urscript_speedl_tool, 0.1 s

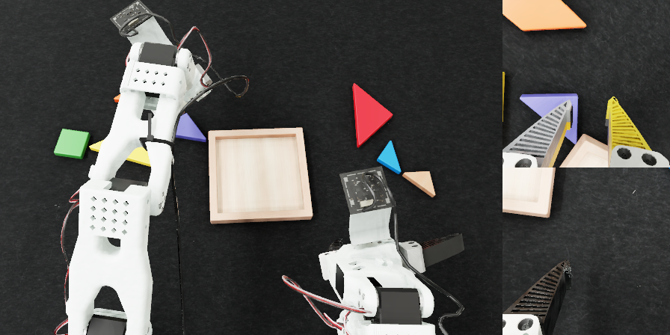R 132 506 147, 0 85 52, 98 -11 18, 110. L -58 499 330, 3 96 28, 80 -19 56, 22. Camera 540, 3 90 43, 100 -3 0

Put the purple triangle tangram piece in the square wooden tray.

speedl(in_tool([0.000, 0.000, 0.000, 0.00, 0.00, 0.00]), a=5) # right
rq_move(0) # right
speedl(in_tool([-0.003, -0.021, -0.006, 0.19, -0.12, -1.83]), a=5) # left
rq_move(184) # left
